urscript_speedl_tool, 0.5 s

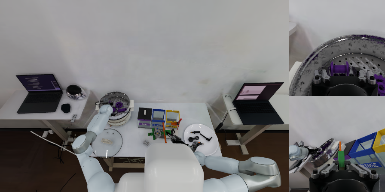R 169 1078 518, -62 17 76, 66 64 40, 14. L -370 1168 886, -18 64 75, 97 -1 24, 63. Camera 1339, -1 77 64, 100 1 0

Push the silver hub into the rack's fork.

speedl(in_tool([0.000, 0.000, 0.000, 0.00, 0.00, 0.00]), a=5) # right
rq_move(255) # right
speedl(in_tool([0.027, 0.000, -0.118, 0.00, 0.00, 0.00]), a=5) # left
rq_move(76) # left
